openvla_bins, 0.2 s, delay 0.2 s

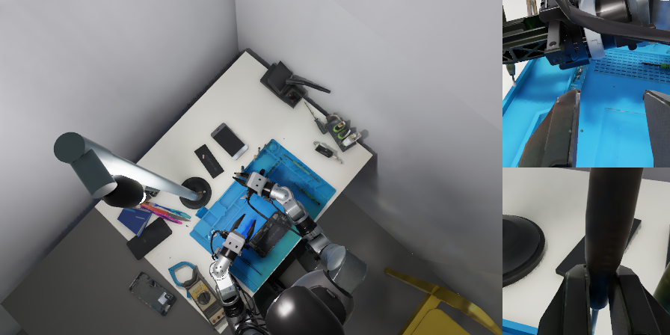R -49 29 1003, -88 -36 31, 42 -89 18, 8. L -7 162 934, 50 -78 37, 86 50 -11, 31. Camera 1079, 0 -19 -98

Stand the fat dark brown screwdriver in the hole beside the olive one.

128 128 128 128 128 128 0 128 128 128 128 128 128 100
